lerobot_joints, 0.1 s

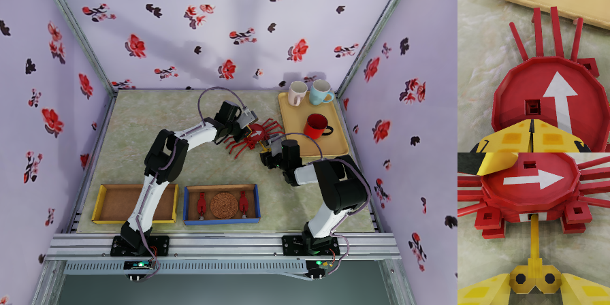R joints 14 97 29 32 -10 -7, 374 -177 32, 73 37 -57, 44 -90 0, 37. L joints -35 136 103 -10 21 20, 470 -99 54, 35 -69 -63, -89 -45 -1, 0. Camera -174 2 949, 51 -1 -86, -1 -100 1
{"right_j1.pos": 14.5, "right_j2.pos": 97.3, "right_j3.pos": 29.5, "right_j4.pos": 32.2, "right_j5.pos": -9.7, "right_j6.pos": -6.7, "right_grip.pos": 40, "left_j1.pos": -35.0, "left_j2.pos": 136.2, "left_j3.pos": 103.2, "left_j4.pos": -9.8, "left_j5.pos": 21.1, "left_j6.pos": 19.6, "left_grip.pos": 0}

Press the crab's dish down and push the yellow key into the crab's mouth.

{"right_j1.pos": 15.1, "right_j2.pos": 98.5, "right_j3.pos": 31.5, "right_j4.pos": 31.5, "right_j5.pos": -9.1, "right_j6.pos": -6.3, "right_grip.pos": 28, "left_j1.pos": -35.0, "left_j2.pos": 136.4, "left_j3.pos": 104.0, "left_j4.pos": -12.4, "left_j5.pos": 20.7, "left_j6.pos": 19.4, "left_grip.pos": 0}
